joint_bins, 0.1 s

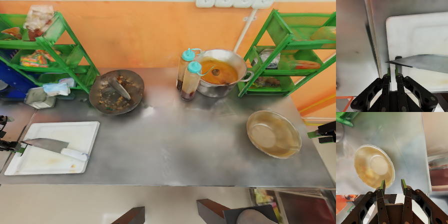R joints -8 -1 -45 -142 20 130 -42, 298 -615 127, 13 28 -95, -40 -86 -31, 53. L joints 40 28 4 -121 0 148 49, 402 711 15, -3 1 -100, -7 -100 -1, 17. Camera 200 2 628, 48 -4 -87, -10 -100 -1

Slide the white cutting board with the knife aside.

128 128 128 128 128 128 128 154 127 128 129 128 128 128 128 1
